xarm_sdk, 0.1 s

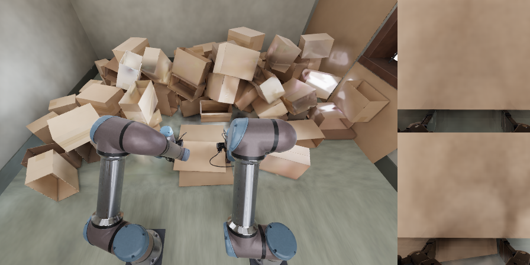R 569 -183 5, 8 -1 -100, 99 -7 8, 87. L 597 221 4, 9 0 -100, -99 7 -9, 88. Camera -100 6 1046, 66 2 -75, -1 -100 -3
right.set_servo_cartesian([569.0, -183.2, 4.6, 175.2, 0.0, 86.0])
right.set_gripper_position(846)
left.set_servo_cartesian([596.7, 220.9, 3.5, -174.8, 0.3, -94.2])
left.set_gripper_position(850)

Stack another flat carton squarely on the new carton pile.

right.set_servo_cartesian([570.0, -178.0, 5.6, 175.0, 0.0, 86.0])
left.set_servo_cartesian([596.7, 215.8, 3.9, -174.7, 0.3, -94.2])
